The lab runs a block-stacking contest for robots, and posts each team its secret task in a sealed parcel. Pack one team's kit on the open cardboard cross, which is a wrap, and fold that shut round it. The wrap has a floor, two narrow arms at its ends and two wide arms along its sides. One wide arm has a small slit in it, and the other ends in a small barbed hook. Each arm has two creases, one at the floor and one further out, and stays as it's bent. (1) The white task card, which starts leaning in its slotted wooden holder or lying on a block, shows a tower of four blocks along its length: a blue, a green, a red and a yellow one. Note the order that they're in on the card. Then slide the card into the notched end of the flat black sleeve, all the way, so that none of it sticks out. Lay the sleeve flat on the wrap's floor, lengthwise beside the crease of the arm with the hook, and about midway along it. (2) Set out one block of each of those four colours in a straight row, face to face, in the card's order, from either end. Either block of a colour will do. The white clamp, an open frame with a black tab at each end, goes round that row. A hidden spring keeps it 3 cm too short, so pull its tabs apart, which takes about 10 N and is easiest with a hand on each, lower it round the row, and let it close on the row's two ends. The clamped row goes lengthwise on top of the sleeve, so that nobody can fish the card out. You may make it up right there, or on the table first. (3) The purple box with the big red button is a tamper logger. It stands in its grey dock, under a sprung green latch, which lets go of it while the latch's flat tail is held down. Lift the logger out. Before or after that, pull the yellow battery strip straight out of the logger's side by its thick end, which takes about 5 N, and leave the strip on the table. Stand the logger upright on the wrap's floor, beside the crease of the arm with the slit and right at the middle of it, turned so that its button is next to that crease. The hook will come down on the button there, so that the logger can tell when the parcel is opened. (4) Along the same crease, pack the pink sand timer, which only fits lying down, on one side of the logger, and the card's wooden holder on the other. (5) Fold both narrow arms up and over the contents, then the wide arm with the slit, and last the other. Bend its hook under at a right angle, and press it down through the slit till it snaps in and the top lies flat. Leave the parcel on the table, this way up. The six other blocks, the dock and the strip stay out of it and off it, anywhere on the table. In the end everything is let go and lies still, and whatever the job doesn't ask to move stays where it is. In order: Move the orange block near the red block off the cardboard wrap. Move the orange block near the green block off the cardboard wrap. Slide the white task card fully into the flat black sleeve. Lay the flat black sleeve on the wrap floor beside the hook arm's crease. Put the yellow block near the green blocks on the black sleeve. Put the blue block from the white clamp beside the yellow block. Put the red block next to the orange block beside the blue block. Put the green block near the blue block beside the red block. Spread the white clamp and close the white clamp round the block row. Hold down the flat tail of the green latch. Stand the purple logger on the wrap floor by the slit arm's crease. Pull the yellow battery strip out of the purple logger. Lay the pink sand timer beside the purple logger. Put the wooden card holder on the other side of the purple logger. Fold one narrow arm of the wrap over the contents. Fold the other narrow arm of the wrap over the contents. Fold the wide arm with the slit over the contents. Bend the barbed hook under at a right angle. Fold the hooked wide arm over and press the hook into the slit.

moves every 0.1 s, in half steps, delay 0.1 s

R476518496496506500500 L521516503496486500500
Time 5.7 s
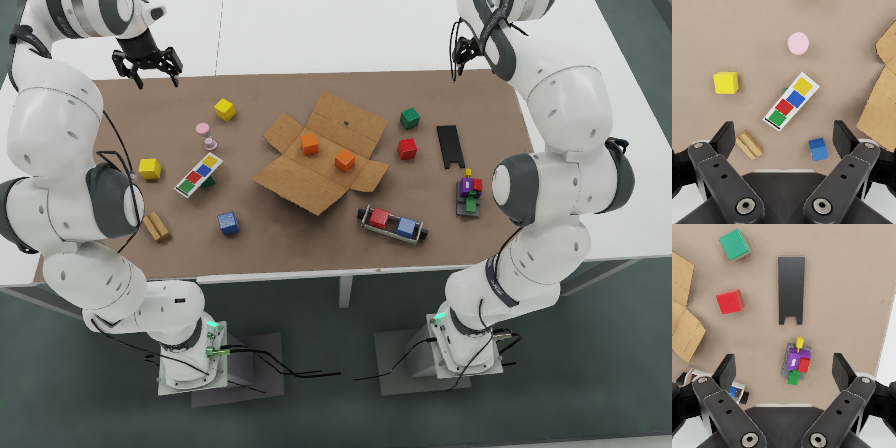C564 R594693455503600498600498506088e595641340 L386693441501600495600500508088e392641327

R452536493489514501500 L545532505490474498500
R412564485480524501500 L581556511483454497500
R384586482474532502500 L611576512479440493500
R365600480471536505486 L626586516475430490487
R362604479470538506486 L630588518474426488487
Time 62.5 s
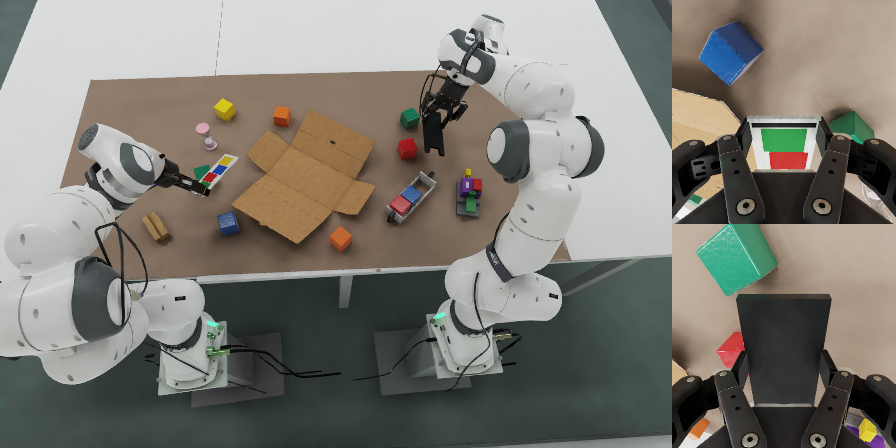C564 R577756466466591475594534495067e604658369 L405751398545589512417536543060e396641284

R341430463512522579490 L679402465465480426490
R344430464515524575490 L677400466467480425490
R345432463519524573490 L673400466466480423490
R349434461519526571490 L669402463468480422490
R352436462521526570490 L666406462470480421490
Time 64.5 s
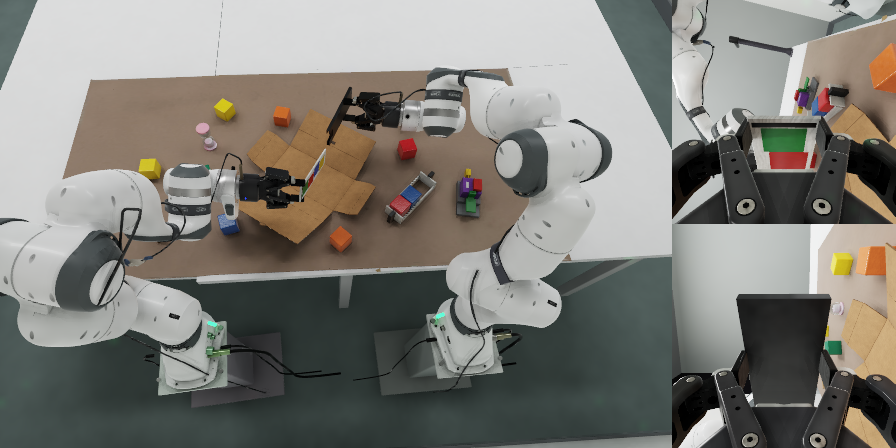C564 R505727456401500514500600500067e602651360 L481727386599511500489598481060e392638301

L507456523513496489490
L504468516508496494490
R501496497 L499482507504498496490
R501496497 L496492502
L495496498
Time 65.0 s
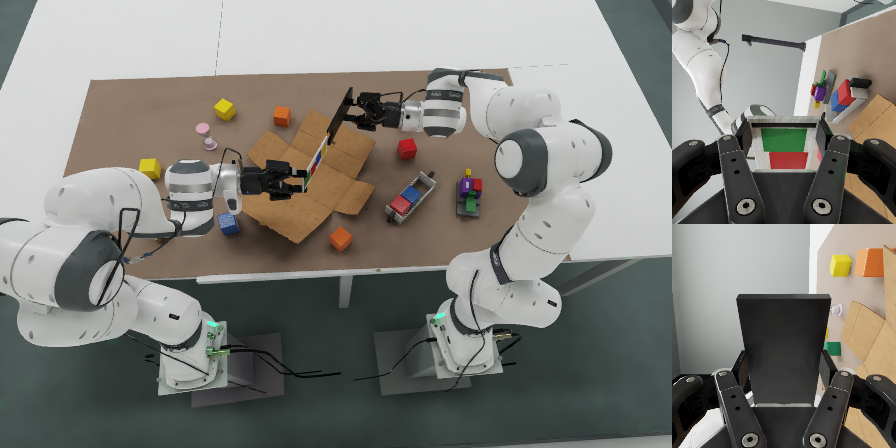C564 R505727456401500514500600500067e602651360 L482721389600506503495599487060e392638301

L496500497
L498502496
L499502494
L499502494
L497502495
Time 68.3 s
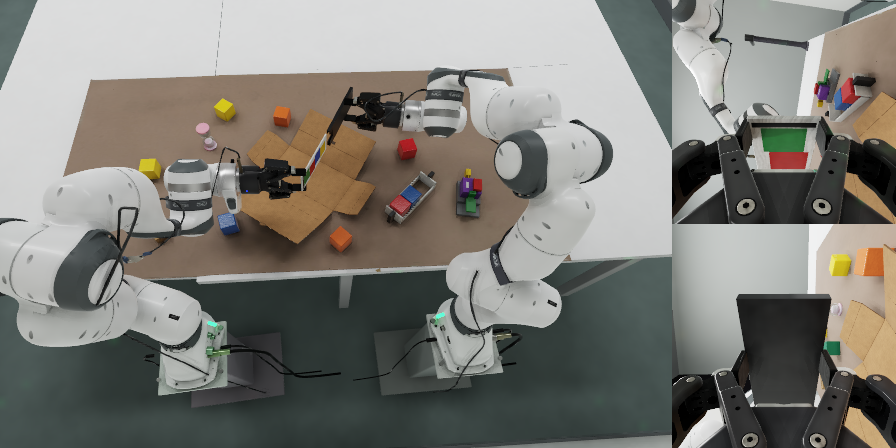C564 R505726456401501514501600500067e601650359 L482721390600504503496599488060e392638301

L506514521
L505512520
L505512520
L505510520
L504512518
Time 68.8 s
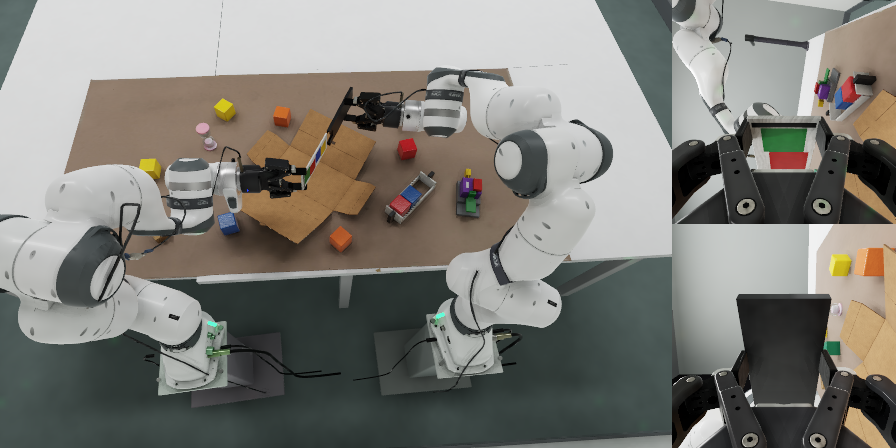C564 R505726456401501514501600500067e601650359 L482721391600504503496599489060e392638303

L504514513
L501512506
L500508500
hold
L496496496
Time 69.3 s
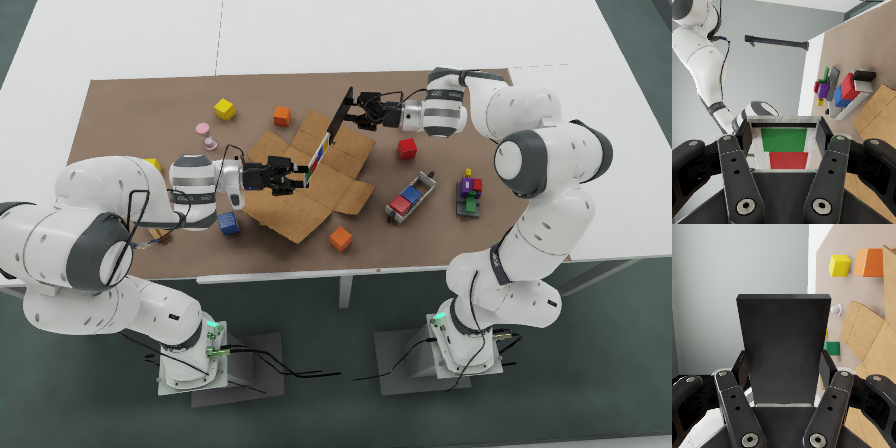C564 R505726456401501515501600500067e601650359 L483723394600504502497599489060e394638308

L497494495
L497494495
L497494495
L497494495
L497494495
L497494495
L499496494
L499498494
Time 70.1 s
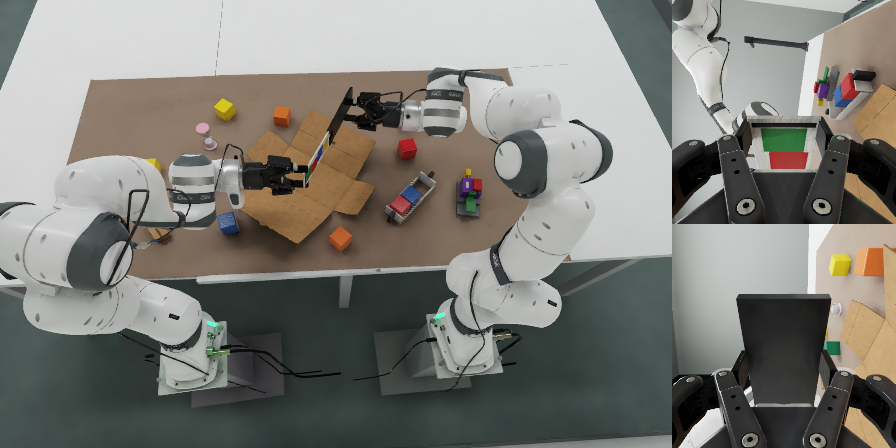C564 R505726456401501514501600500067e601650359 L483722394600504501496599490060e394638308

L499500494
L499502494
L498502496
hold
hold
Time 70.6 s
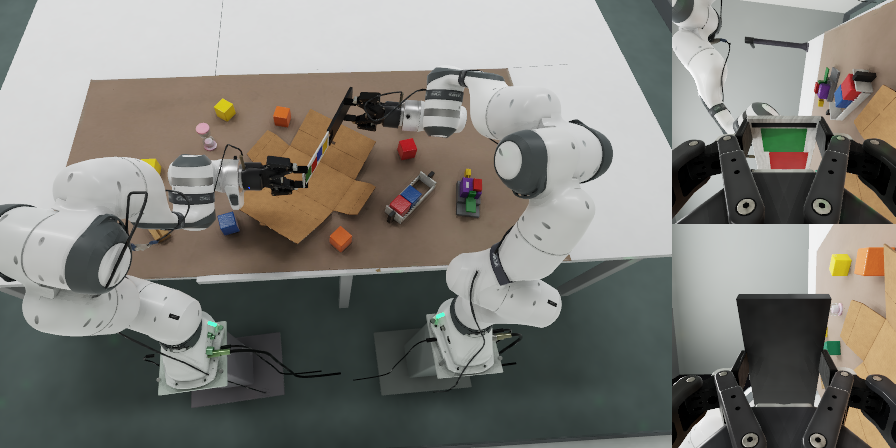C564 R505726456401501514501600500067e601650359 L483722393600504501497599490060e393638307

hold
hold
L502498504
L503494505
L503490505
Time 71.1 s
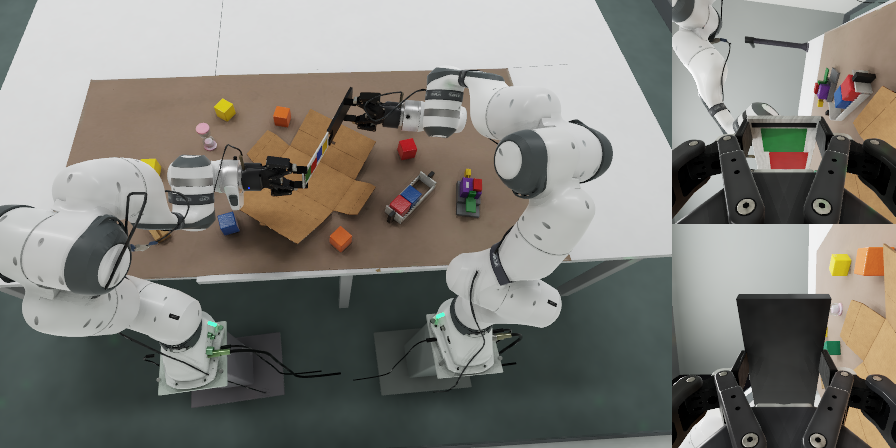C564 R505726456401501514501600500067e601651360 L483722393600504501497599489060e393638307

L504486507
L504488507
L504492507
L504496507
L504500507
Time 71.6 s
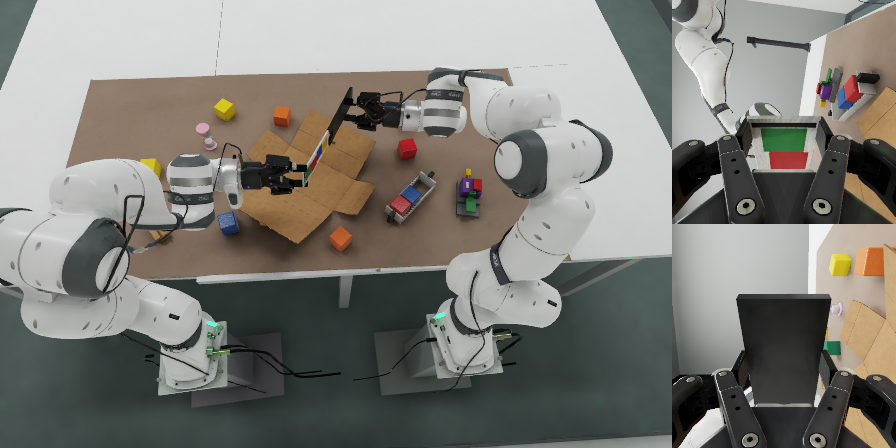C564 R505726456401501514501600500067e601651360 L483720393600503502497599489060e393638306

L504502507
L504500507
L504500507
L503500505
L502500504
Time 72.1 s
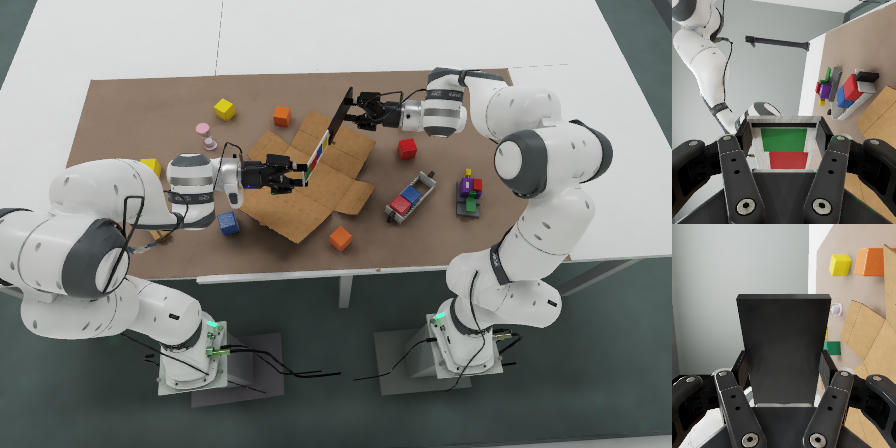C564 R505726456401501514501600500067e601651360 L483720393600504502496599489060e393638306

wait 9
L502506508502500499490
L504510512504500498490
L505516515509500496490
R496502497 L506524517513500496490
R496500496 L507528519516500492490
R496500496 L507528519515500490490
R493498495 L508526521513500489490
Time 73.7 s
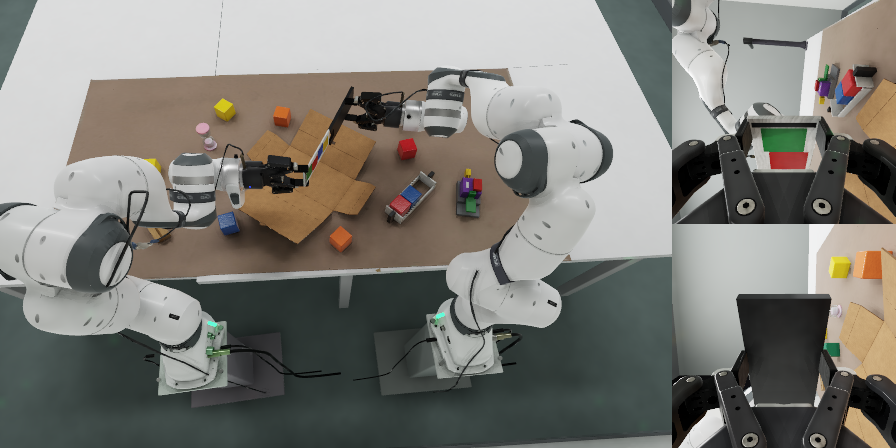C564 R506727457401501515501600500067e602651360 L483723394600504501496600495060e394638309

R493498495 L509522522511498490490
R493498495 L509516527507498492490
R493498495 L511510530504496494490
R492496493 L510506533501496493490
R491496491 L509504536502494495490
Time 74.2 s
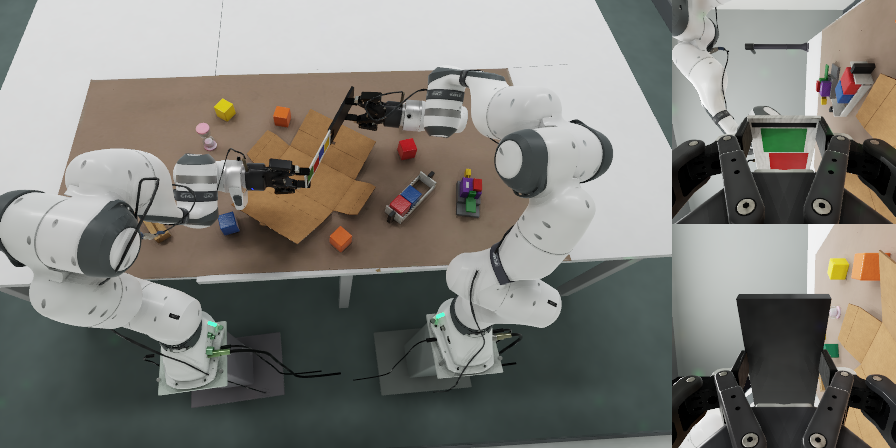C564 R506727457401501516502600500067e602651360 L484726395600502499498600500060e395639314

R492496488 L508504534500494496490
R491498487 L507504532500494496490
R490498485 L506504530500494496490
R489500483 L506504530500494496490
R489500483 L506504530500494496490
R489500483 L506504530500494496490
R489498483 L506504530500494496490
R489498483 L506504530500494496490
R489498483 L506504530500494496490
R489498483 L506504530500494496490
R489498483 L506504530500494496490
R489500483 L506504530500494496490
R489500483 L506504530500494496490
R489500483 L502502517
R489500483 L496502506499496498490
R489498483 L492500493500498500490
R489498483 L488498481
R489498483 L488492479495498503490
R490498485 L487484478487498506490
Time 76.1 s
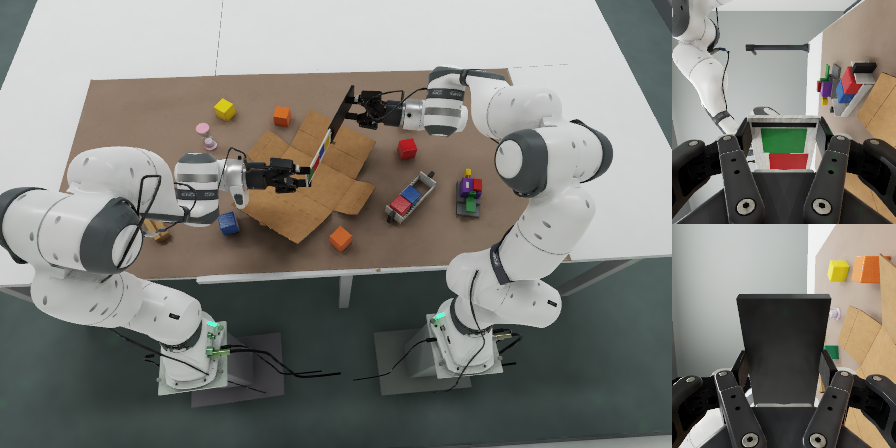C564 R506726458401501516502600501067e602651360 L485725395600501499499600500060e396639315

R494500487 L488478479481496507490
R499500489 L487476482479494511490
R500502491 L488482486484494508490
R503502492 L490492489490494507490
R504502496 L492498493495494503490
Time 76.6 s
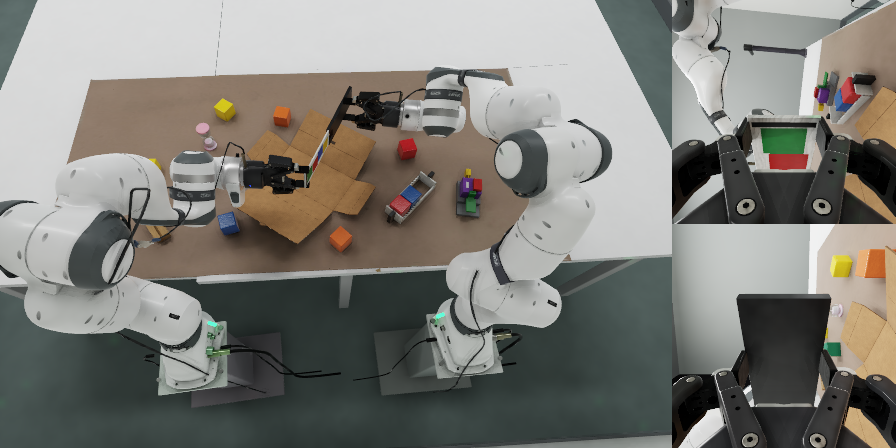C564 R504726456401501514501600501067e602651360 L484722393600504498495600492060e394638309

R506502499 L492502497496494502490
R507502501 L493504499498494501490
R505500502 L493504499498494501490
R505500502 L493502499498494501490
R506500504 L494500501
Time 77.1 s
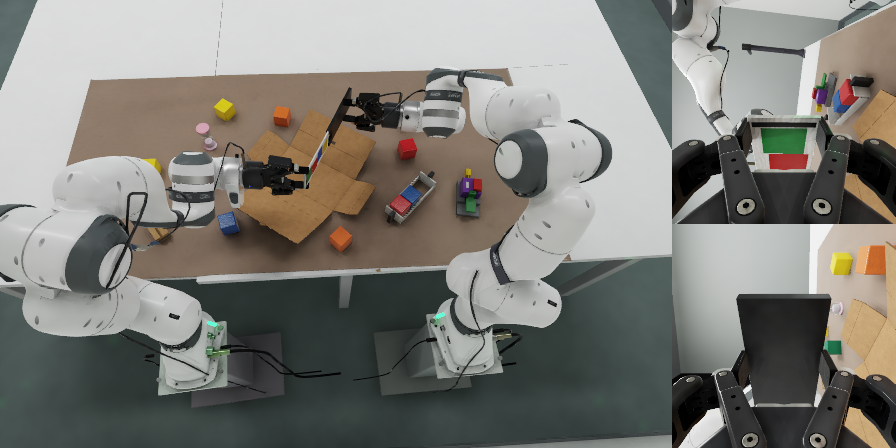C564 R504727455401500514500600500067e602651360 L483722392600506498494599490060e394638307

R506500504 L496496500
R507500505 L499492498
R508500507 L499494498
R508500507 L501494497
R507500505 L501494497
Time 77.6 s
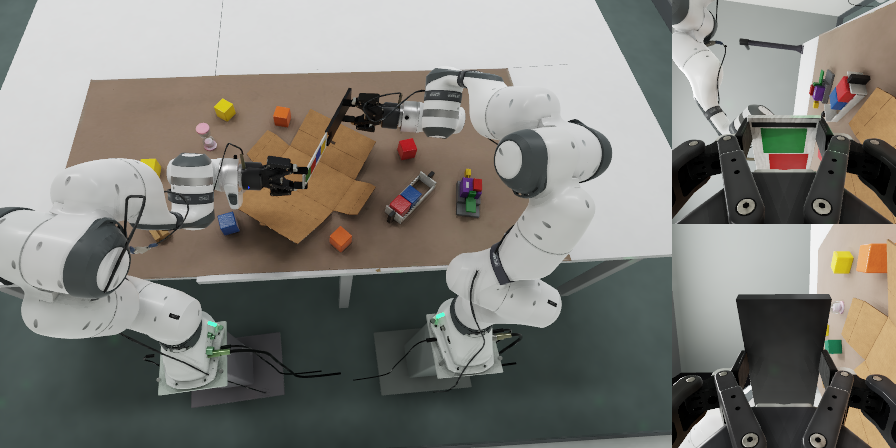C564 R504726455401500514500600500067e601651360 L483722392600506500494599489060e393638306

R504500504 L501496497
R502502504 L504496496
L505498493
L507500492
L504500494
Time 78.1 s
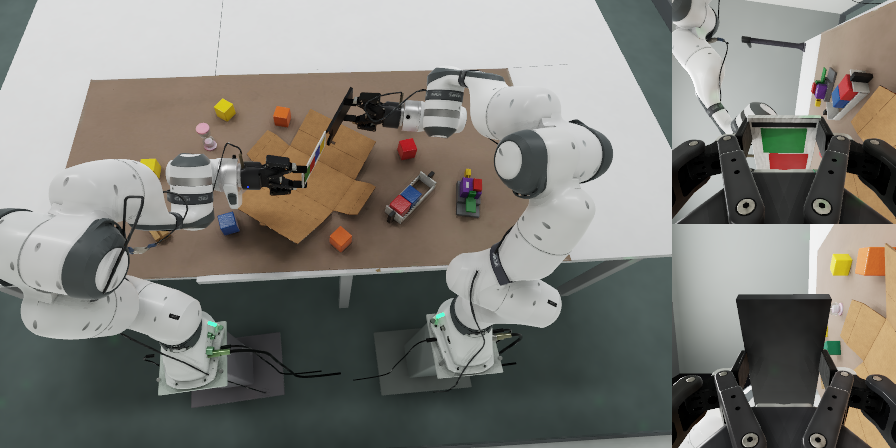C564 R505726456401501514501600500067e601650359 L482722393600506501494599489060e393638306

L503500496
hold
hold
L500500500
L499500503500504500490
hold
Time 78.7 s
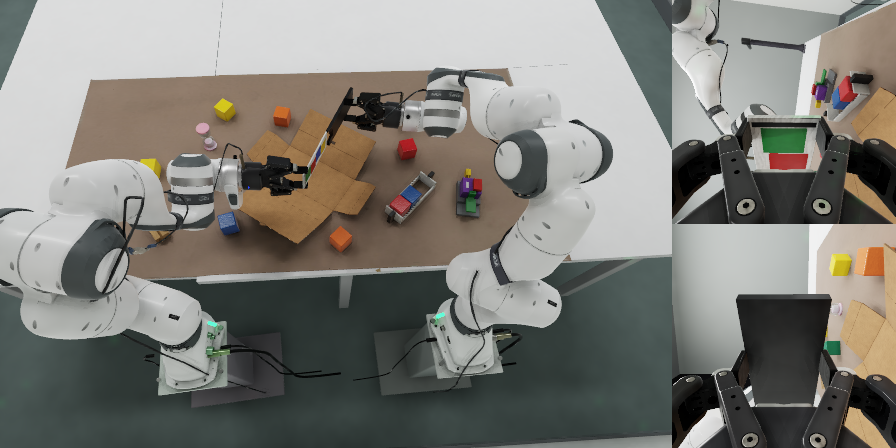C564 R505726456401501514501600500067e601650359 L483722392600506501495599489060e393638306

L498500505
L499502507500506500490
L498502510500506500490
L497502513500506500490
L498504514501508502490
L498506514501508502490
L499508516501510502490
L497510517499510503490
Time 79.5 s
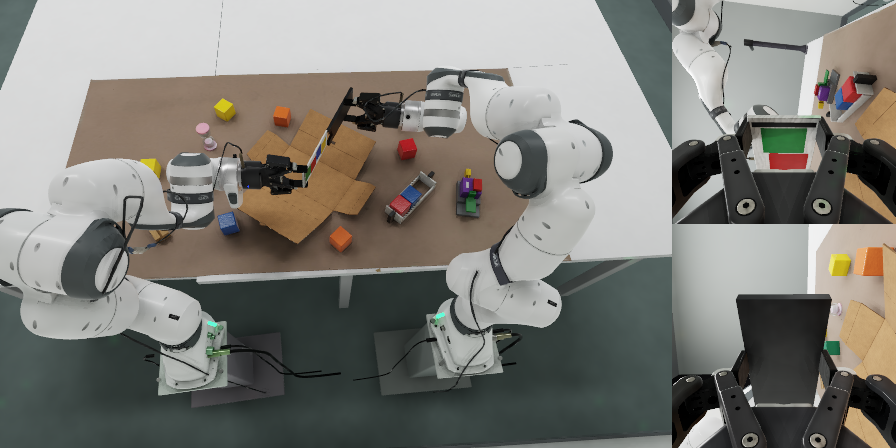C564 R505727456401501514501600500067e601650359 L483720392600505500495599490060e393638306

L497512517499510503490
L497514517499508503490
L499514516499508503490
L498514514499508503490
L497514513499508503490
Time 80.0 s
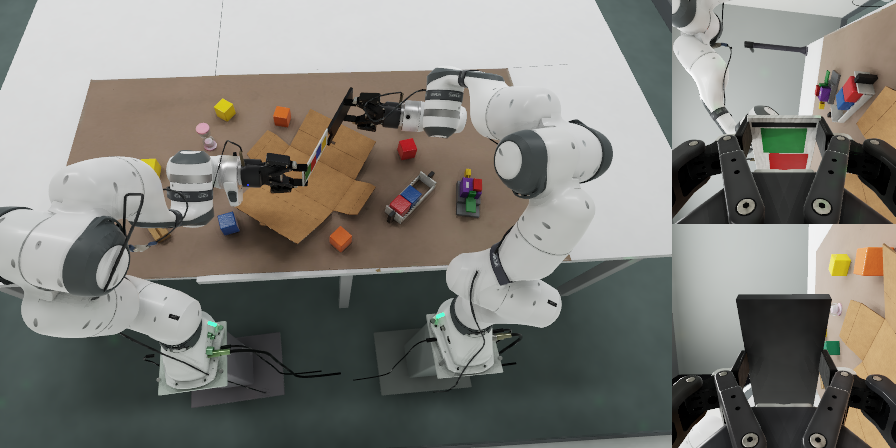C564 R505727456401501514501600500067e601650359 L483720393600505499495599491060e393638307

L498514514498506501490
L497510513
R499496498 L500508509
R496494497 L501506506
R496492496 L500504504
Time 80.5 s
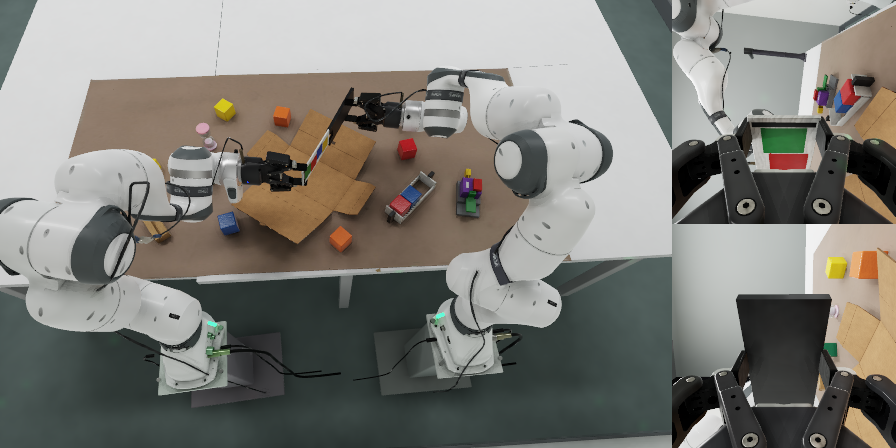C564 R506727457401502515502600500067e601651360 L482721394600504495495599491060e394638311

R493492495 L500504504
R493492495 L499504503
R495494494 L499504503
R494494492 L499504503
R494496492 L499504503
R495496494 L499504503
R495496494 L499504503
R495496494 L499504503
R496496493 L499504503
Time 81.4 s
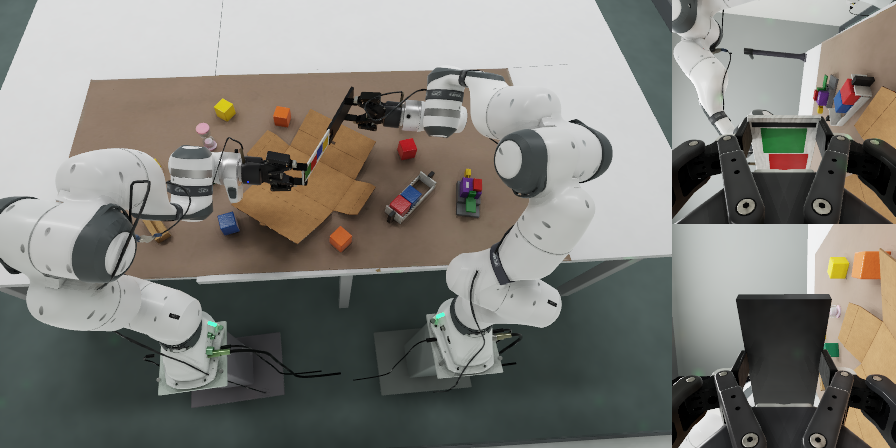C564 R506727457401501515501600500067e602651360 L483721394600504495495599491060e394638311

R496496493 L499504503
R496496493 L499504503
R496496493 L499504503
R496496493 L496502497
R496496493 L494500492
R496496493 L491500487
R496496493 L488498481500500500490
R496498493 L490498485
R497498495 L489500487
R498500496 L491500491498498501490
L492502493
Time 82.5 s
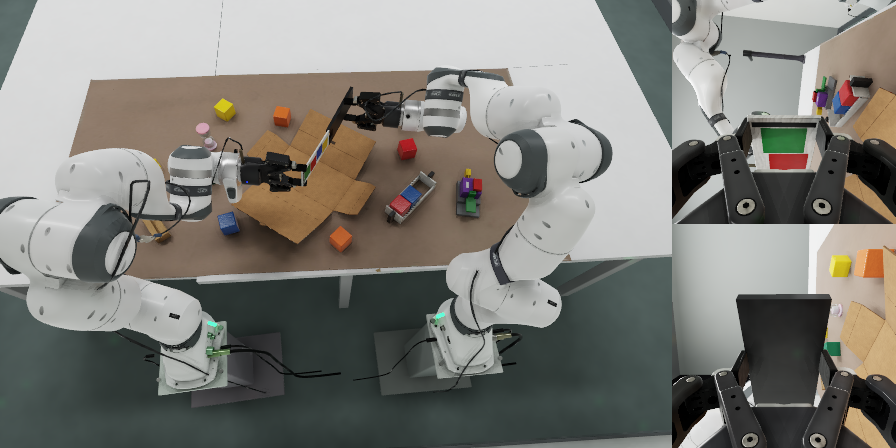C564 R505726456401501515501600500067e602651360 L482722394600505494495599491060e394638311

L495502494
L495502494
L495502494
L495502494
L495502494
L495502494
L495502494
L495502494
L495502494
L495502494
L495502494
L495502494
L495502494
L495502494
L495502494
L495502494
L495502494
L495502494
L495500494
L495500494
L495500494
L495500494
L495500494
L494500496
L494500496
L493500499
L493500499
L494500501
L495500503
L496500504
L496500509
L496500511
L497500513
L498500514
L499500516
L500500518
L501500520
L501500520
R501502497 L501500520
R500502496 L501500520
R500502496 L500500518
R500502496 L500500518
R500502496 L500500518
R500502496 L500500518
R500502496 L500500518
R500502496 L500500518
R500502496 L500500518
R500502496 L500500518
R500502496 L500500518
R500502496 L500500518
R500502496 L497500508
R500502496 L494500501498498501490
R500502496 L491498491
R502502495 L488498481500500500490
R502504495 L489498483
R502504495 L491498487498498501490
R504506498 L493496490
